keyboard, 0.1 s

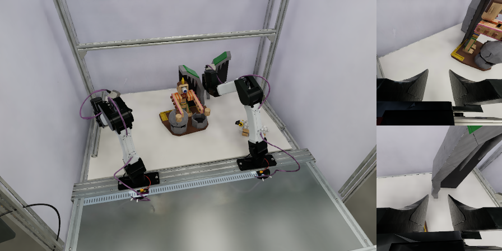R 136 846 1286, 4 25 97, 99 -10 -1, 50. L -359 853 1049, 52 13 84, 85 -4 -52, 56. Camera 999, 0 69 73, 100 0 0

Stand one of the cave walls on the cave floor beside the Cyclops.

L> a2 f1 w2
